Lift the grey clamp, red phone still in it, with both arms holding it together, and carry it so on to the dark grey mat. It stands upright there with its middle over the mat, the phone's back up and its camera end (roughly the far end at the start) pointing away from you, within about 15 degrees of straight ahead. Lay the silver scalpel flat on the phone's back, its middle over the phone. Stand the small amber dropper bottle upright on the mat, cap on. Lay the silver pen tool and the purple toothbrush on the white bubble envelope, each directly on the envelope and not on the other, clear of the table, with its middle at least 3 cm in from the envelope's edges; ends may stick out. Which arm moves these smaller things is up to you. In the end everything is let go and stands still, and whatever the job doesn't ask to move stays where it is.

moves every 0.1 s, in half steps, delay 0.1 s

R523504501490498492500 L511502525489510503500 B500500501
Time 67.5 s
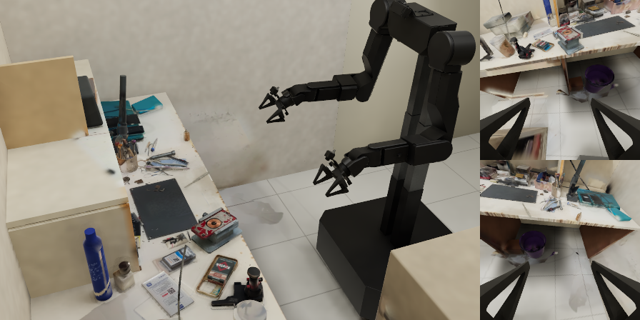C535 R529777741416551482470483594099e641756783 L575779610422552464469518593099e690756641

R546504501478498484500 L520504553475522504500
R563506506474498483494 L535514573472528503495
R565504507474498483494 L539516574472528501495
R564502504476498484494 L533508570472526503494
R561498501473498485500 L529502571471528505500
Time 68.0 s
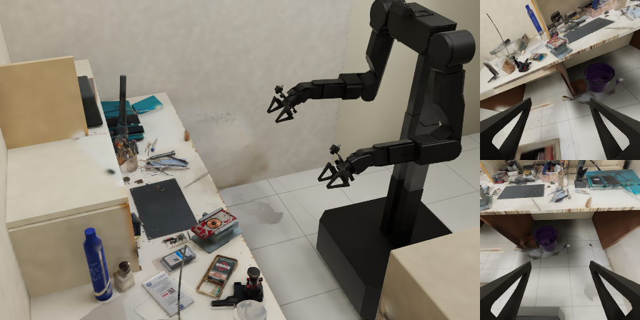C535 R540779741424558470467505594093e649757785 L580780621414540469484538591094e699756641

R563500500472498484495 L533506572471528505495
R565502503474498483500 L534508568472526503500
R565504503474498483495 L533510570473526504495
R563502502474498483500 L533506572473528506500
R563504502474498483495 L533508572472528503495
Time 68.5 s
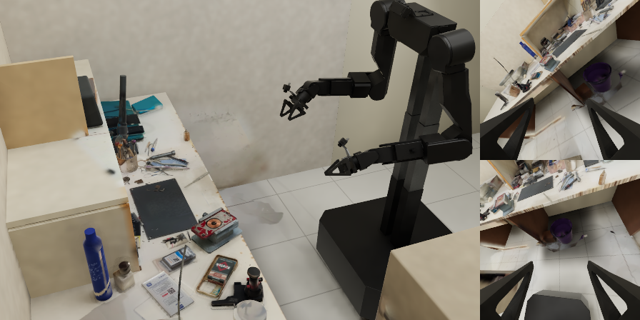C535 R555780741435561454468532589086e660756787 L586780637406528480501561579086e707754640

R563502502476498484500 L535508571472526503500
R565504503474498483494 L533506572473526504496
R565502501474498483500 L535508573473528504500
R564504504477500482495 L535508571473528504495
R563502502474498483500 L536510569473526504500
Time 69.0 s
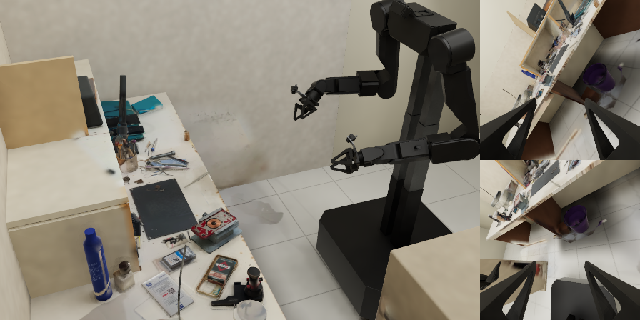C535 R570782741447559439474557578077e671755789 L593781653402520496514581558078e712752637

R563502502474498483495 L535510571473526504495
R563506506477498482500 L535512571473526504500
R564506504474498483495 L536514569472528503495
R565506503474500483500 L538516570472528501500
R566510505475500479495 L539516568472526501495
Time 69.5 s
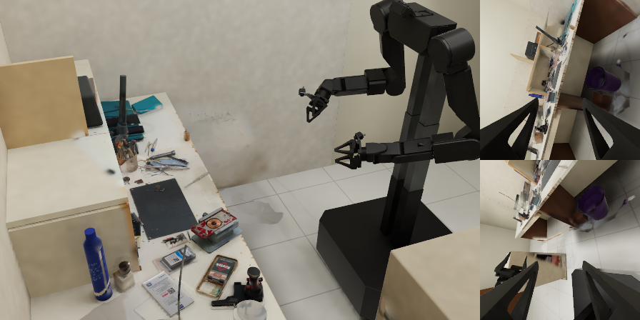C535 R584782741457550425482577562070e681752791 L599781669402515514518594530070e714750635

R566510503475498479500 L539514568474526502500
R563512506477498482495 L538512570473526504495
R565516507475500479500 L539510568472526503500
R563520506478500478495 L536508563476524503500
R555516506481500481500 L528502554482520504500
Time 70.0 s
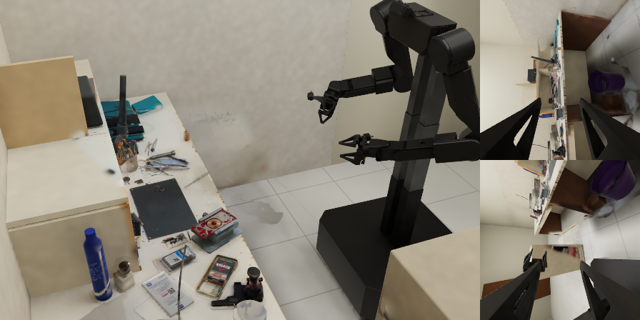C535 R598782741467538414494590542062e690748793 L606784685407518532518598499062e713750632

R542512506484500486500 L521500543484516503500
R526510504490502492500 L514498528491510501500
R523512506492502491500 L509492522492508504494
R524506504490502492500 L509494522491510503494
R528508505492502491500 L511496525492510504500
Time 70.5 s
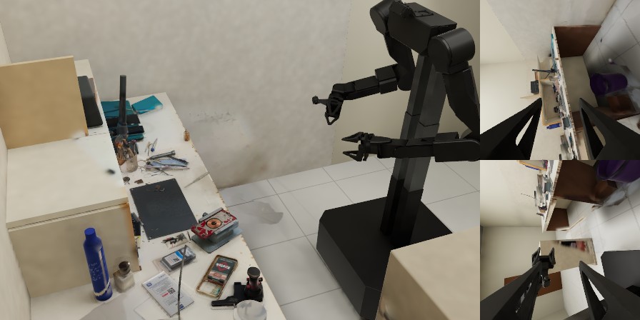C535 R605783742471531410500595532060e694746793 L611786693410520539516598486058e713749632

R526510504492502491500 L506492519492508504500
R522506503492502493500e511490512 L507496517495506503500
R520508503494502494500e509490516 L507492517494508504500
R526510504496498492500 L506494519492508504500
R520508504496498494500 L503494516492506504500
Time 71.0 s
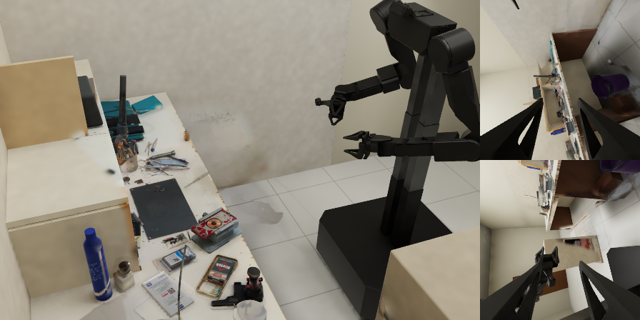C535 R609783742471527408505596527060e696745795 L613786697412522543514597479056e712749631

R513506504 L503492511
R511506504 L500492506
R509506505 L501492504
R509506505 L501494504
R509504505 L501492504
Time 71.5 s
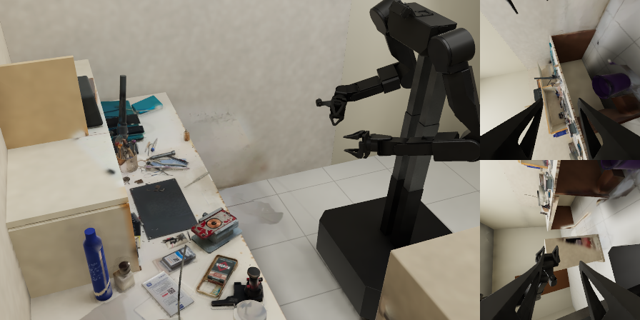C535 R610784742472526408506596526060e697744795 L613786698413522544513596477056e712749631

R508504503 L499494502
R504502501
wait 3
B505501501
B510502502
B514504503
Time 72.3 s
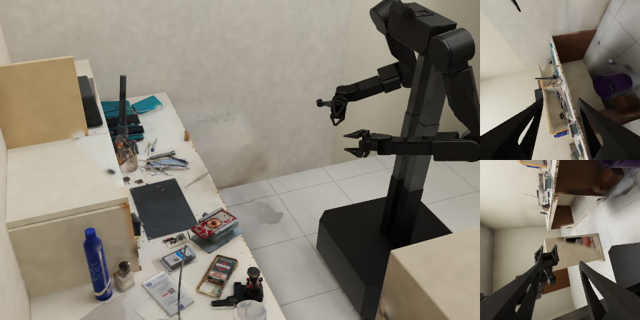C535 R611784743472526408507596526060e697744795 L613785698413522544512596477056e711749631

B518505503
B519506504
B520506504
B520506504
B520506503
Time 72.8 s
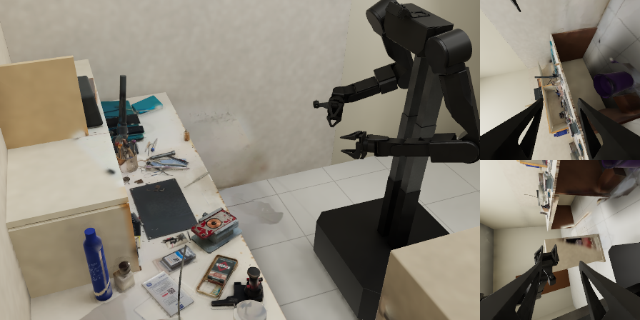C535 R606784739473526407507596526060e692744793 L609785695413522544512596477056e708749628

B519506503
B519507503
B519507503
B519507504
B520507504
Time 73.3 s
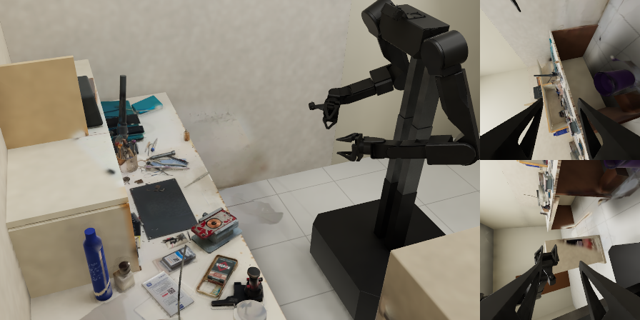C535 R601784735474526407506596526060e686744789 L604785691412522543512596477056e703749625

B520506504
B520506503
B520506503
B519506503
B519506503
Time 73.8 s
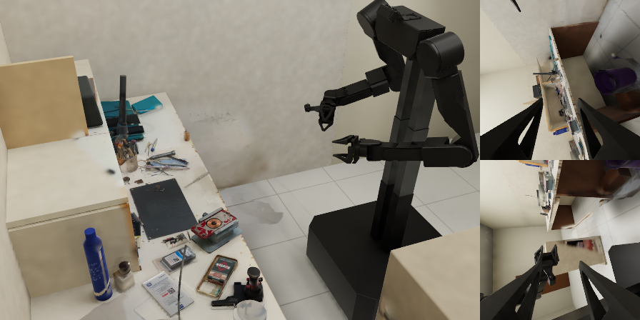C535 R596784731475526407506596526060e680744786 L599785686412522542513596477056e699749622

B519507504
B519507504
B520507504
B520506504
B520506503
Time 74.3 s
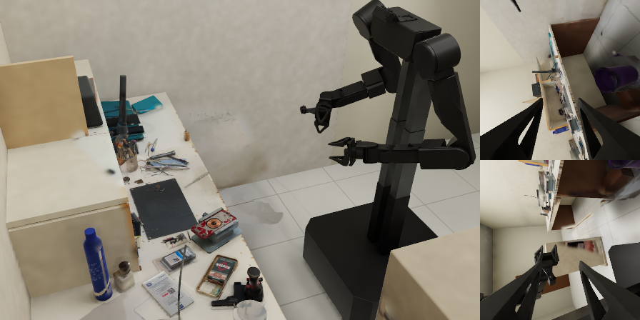C535 R591784726475526407506596526060e675744782 L594785682412522541513596477056e695749618

B520506503
B520506503
B519507503
B519507504
B519507504
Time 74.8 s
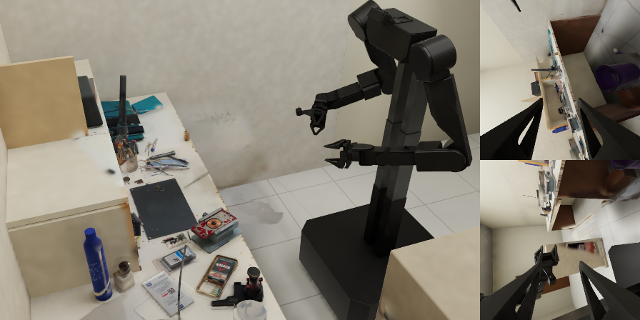C535 R585784722476526407506596526060e669744778 L589785678411522541513596477056e691749615

B520506504
B520506504
B520506503
B520506503
B520506503
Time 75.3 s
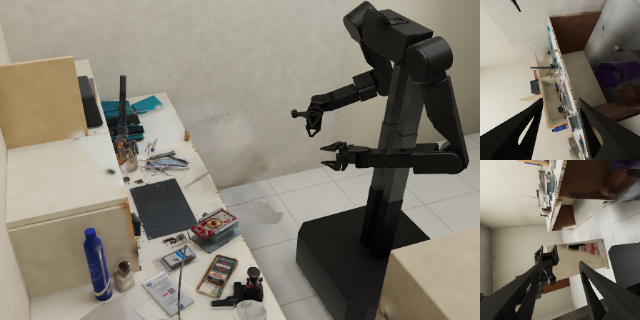C535 R580784717477526406506596526060e664744775 L585785673411522540513596477056e687749611

B519507504
B519507504
B519507503
B520506503
B520506503
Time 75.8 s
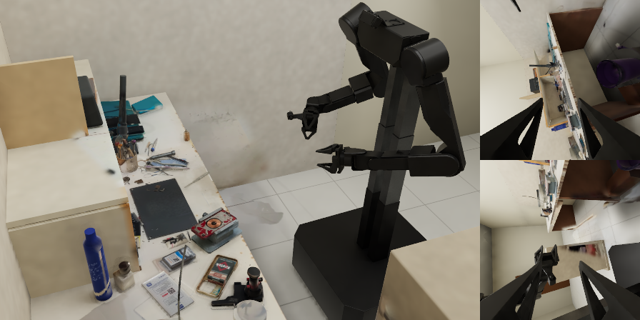C535 R576784713478526406505596526060e658744771 L580785669411522539513596477056e683749608

B520506504
B520506504
B520507504
B520507503
B519507503
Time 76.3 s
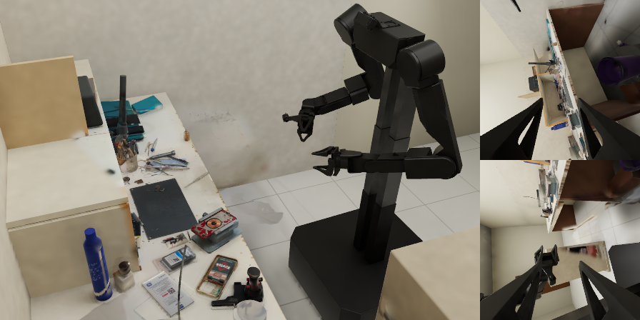C535 R570784708479526406505596526060e652744767 L575785664410522538514596477056e678749604

B519506503
B519506504
B519506504
B520506503
B520506503
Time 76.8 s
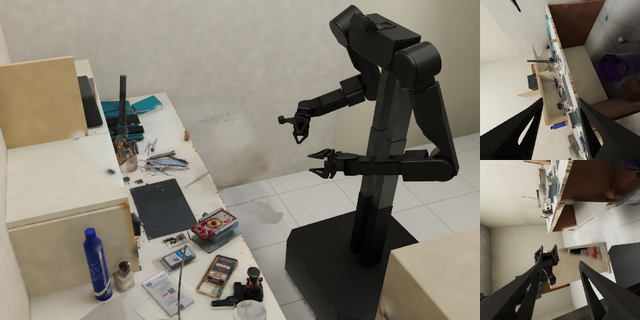C535 R566784704480526406505596526059e647744763 L571785660410522537514596478056e674749600

B520506503
B520507504
B520507504
B520507504
B520506503
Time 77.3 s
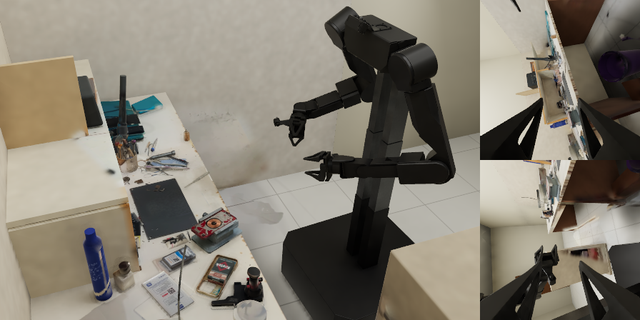C535 R561784699480526406505596526059e642744759 L566785655410522537514596478056e670749597

B520506503
B519506503
B519506503
B519506503
B519506504
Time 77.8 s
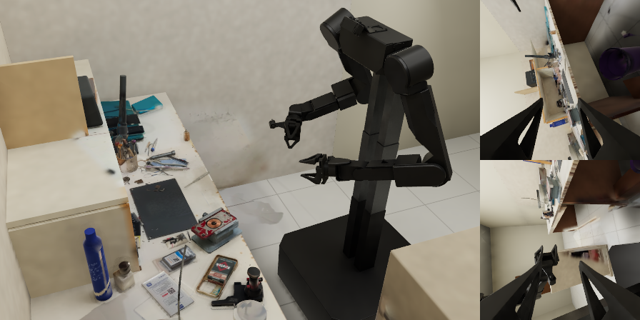C535 R556784695481526405504596526059e636744755 L562785651409522536514596478056e666749593

B520507504
B520507504
B520507503
B520506503
B520506503
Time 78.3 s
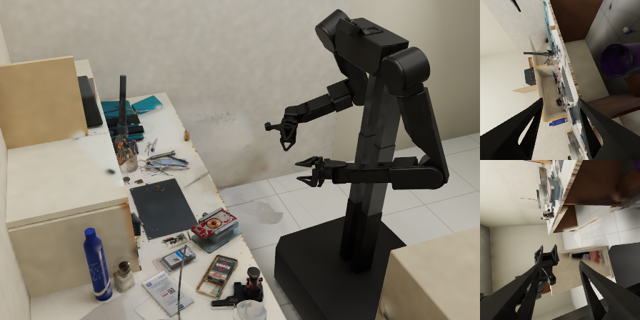C535 R551784690482526405504596526059e631744751 L557785646409522535514596478056e662749589

B520506504
B520506504
B520507504
B519507503
B519507503
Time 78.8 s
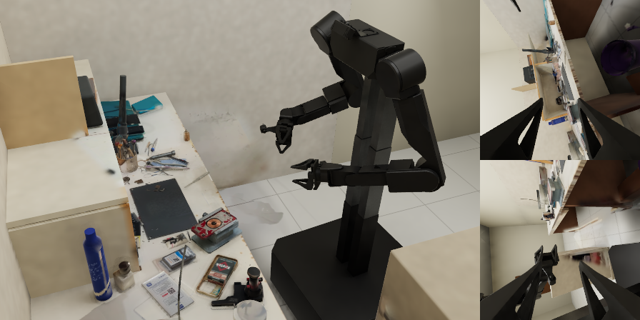C535 R546784685483526405504596526059e625744747 L553785641409522534515596478056e658749586

B519506503
B520506503
B520506504
B520506504
B520506504
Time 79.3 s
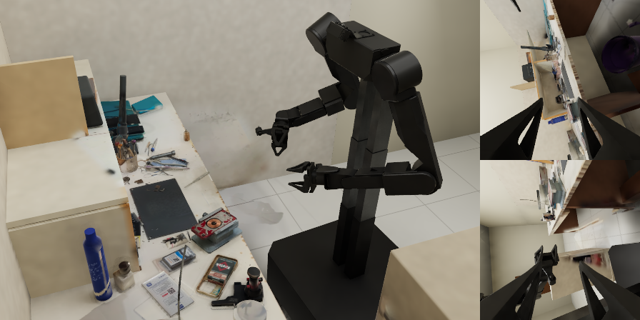C535 R541784681484526405504596526059e620744743 L549785637408522534515596478056e654749582

B520506503
B520506503
B519507503
B519507503
B519507504
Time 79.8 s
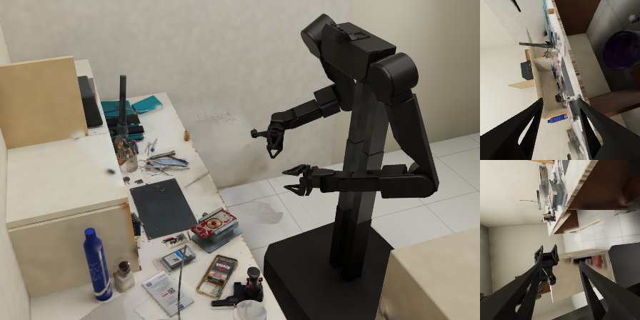C535 R536784676484526405504596526059e615744739 L544785632408522533515596478056e651749578

B520506504
B520506504
B520506504
B520506503
B520506503
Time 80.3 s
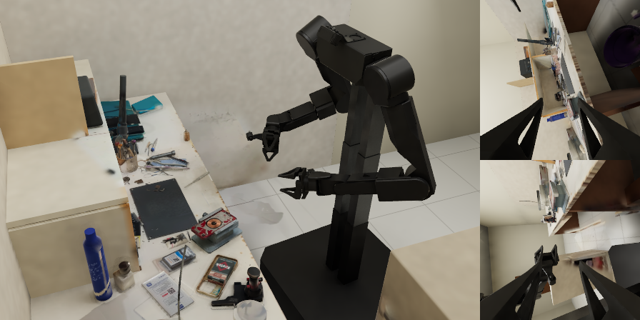C535 R532784671485526405503596526059e610744735 L540785627408522532515596478056e647749574

B520506503
B520506503
B520507504
B519507504
B519507503
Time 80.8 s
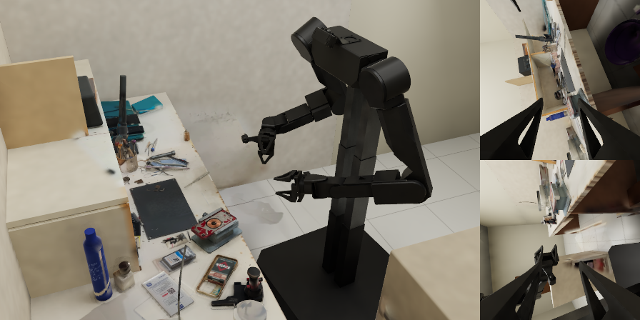C535 R527784666486526405503596526059e604744731 L536785622407522531515596479056e643749570

B519506504
B520506503
B520506503
B520506503
B520506504
